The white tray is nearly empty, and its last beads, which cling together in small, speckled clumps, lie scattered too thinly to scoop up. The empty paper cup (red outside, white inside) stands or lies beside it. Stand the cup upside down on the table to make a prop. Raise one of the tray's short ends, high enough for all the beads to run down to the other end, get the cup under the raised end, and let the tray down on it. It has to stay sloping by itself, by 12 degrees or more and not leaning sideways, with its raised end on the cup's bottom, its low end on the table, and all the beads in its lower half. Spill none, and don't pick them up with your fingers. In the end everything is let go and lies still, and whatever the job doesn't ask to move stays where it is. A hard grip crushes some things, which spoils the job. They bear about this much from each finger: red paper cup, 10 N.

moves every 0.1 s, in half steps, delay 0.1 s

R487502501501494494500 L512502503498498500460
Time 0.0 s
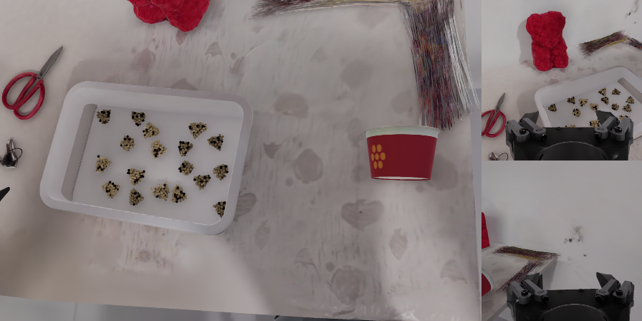C569 R613653283468524592594498533090e583658147 L364657297544559567584500446090e377628169

R473506502502486490500 L523504506498498501460
R439514506503470478500 L555508511496496501465
R416520507506458466500e548466499 L577512514493492503484e510478476
R397524509512446458500e563458505 L606512519491492502494e508472475
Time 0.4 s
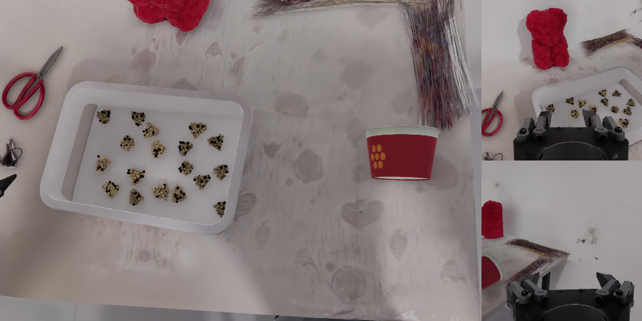C569 R605654284458526587587485547090e587657148 L370658299540561568586499449047e378628168

R385532508513440452500 L617518517489492504500
R385532510516442450500 L624520521489494504500
R389526511518442449500e579456533 L624518521491492504500e479416501
R391526509521442447500e584446536 L625524519488492505500e466374515
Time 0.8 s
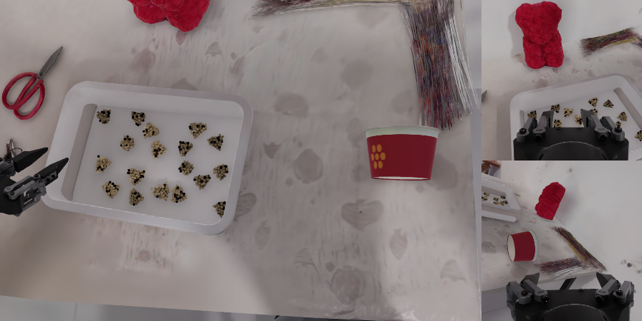C569 R583660286437537568550452572090e600650153 L392660305533566567591498458044e378622166

R393532508523444448500 L624532513486494507500
R395530508525446448500 L624532515486494505500
R397526511527446447500e572466570 L622532514489492504500e452450591
R397528509529446447500e576456580 L620536514489492504500
